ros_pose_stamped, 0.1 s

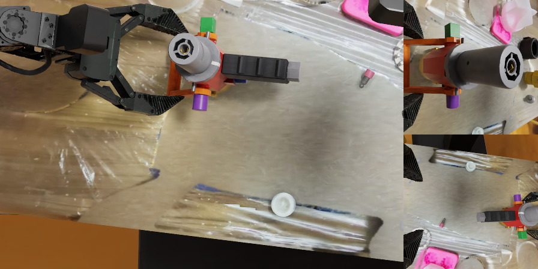R 267 -242 148, -13 42 -90, 98 -8 -17, 72. L 309 34 29, -7 -69 -72, -100 10 0, 78. Camera 146 -210 901, 8 25 -96, 2 -97 -25
right_pose: {position: {x: 0.2667, y: -0.2422, z: 0.1484}, orientation: {x: -0.727, y: -0.649, z: -0.094, w: 0.204}}
right_gripper: {position: 0.0722}
left_pose: {position: {x: 0.3089, y: 0.0345, z: 0.0294}, orientation: {x: 0.623, y: -0.686, z: 0.253, w: 0.278}}
left_gripper: {position: 0.0779}

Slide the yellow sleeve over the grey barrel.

right_pose: {position: {x: 0.2605, y: -0.2660, z: 0.1394}, orientation: {x: -0.672, y: -0.701, z: -0.095, w: 0.218}}
right_gripper: {position: 0.0730}
left_pose: {position: {x: 0.3090, y: 0.0344, z: 0.0295}, orientation: {x: 0.623, y: -0.686, z: 0.253, w: 0.278}}
left_gripper: {position: 0.0365}
